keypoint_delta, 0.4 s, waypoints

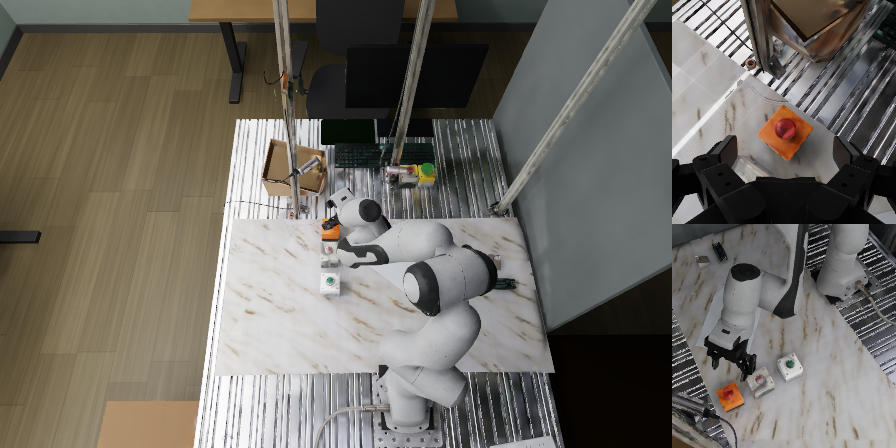R -2 1379 738, -30 87 40, 79 0 61, 85. Camera 1575, 0 89 46, 100 0 0

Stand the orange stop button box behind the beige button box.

done
